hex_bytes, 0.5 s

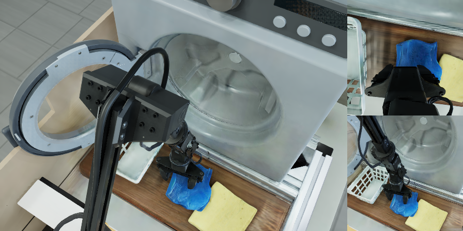R 12 691 295, 1 100 0, 94 -1 -35, 44. Camera 715, 0 84 55, 100 0 0

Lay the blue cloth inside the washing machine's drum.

81C8237FC7FA80C826FFF
